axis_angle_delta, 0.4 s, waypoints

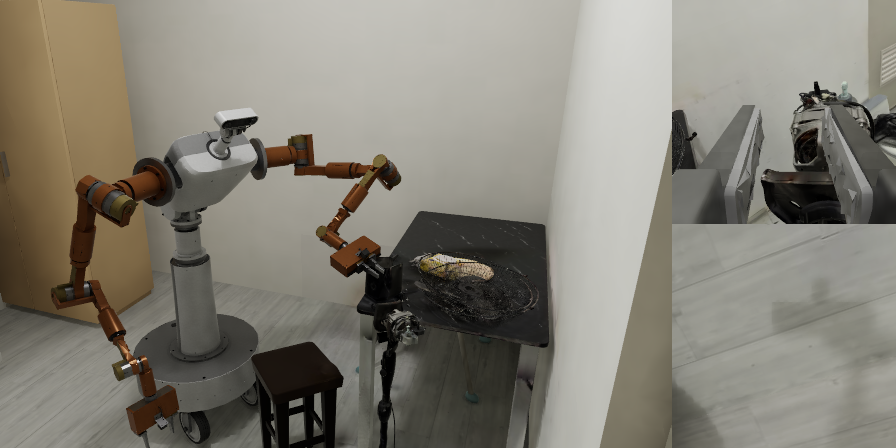R 392 -428 -340, 12 0 -99, 1 -100 0, 84. L 869 143 211, 97 -12 -22, -17 -96 -23, 20. Base. Camera 1726 -1079 920, -61 72 -34, 76 65 0

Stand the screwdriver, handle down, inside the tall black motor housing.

right position: 0.0 0.0 0.0; gripper: 8.4
left position: 6.9 6.4 -2.3; rotation: 0.32 0.56 0.77 26.8; gripper: 1.9
